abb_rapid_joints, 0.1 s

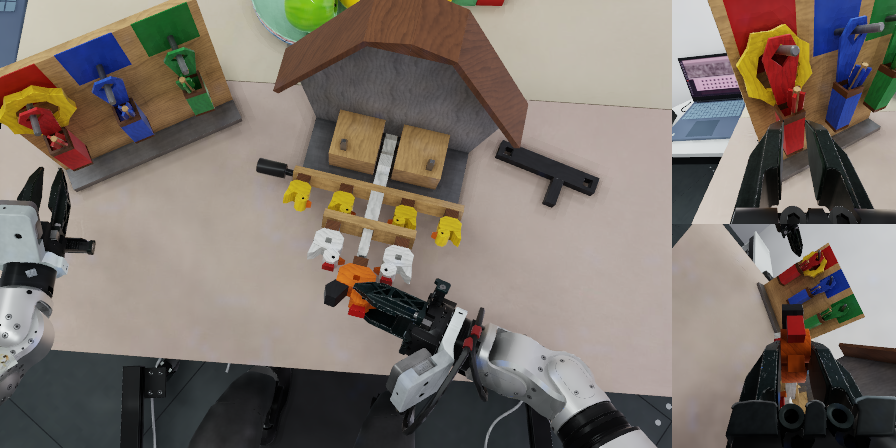R joints -23 -87 40 -18 3 -43 -4, 228 -70 154, 37 92 -13, 52 -9 85, 18. L joints -52 110 -79 -29 -87 -27 29, 328 271 170, 98 7 -18, 5 -99 -11, 16. Camera 141 -49 820, 24 2 -97, 7 -100 0
T_ROB_R: MoveAbsJ [-23.2,-86.6,39.5,-18.3,3.1,-42.6,-3.6], vmax, fine, tool0;
T_ROB_R: g_MoveTo 17.9;
T_ROB_L: MoveAbsJ [-52.3,110.0,-78.9,-29.1,-87.1,-27.5,28.8], vmax, fine, tool0;
T_ROB_L: g_MoveTo 16.0;

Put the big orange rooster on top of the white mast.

T_ROB_R: MoveAbsJ [-24.2,-84.7,40.0,-16.1,3.0,-43.3,-2.4], vmax, fine, tool0;
T_ROB_R: g_MoveTo 0.0;
T_ROB_L: g_MoveTo 16.6;
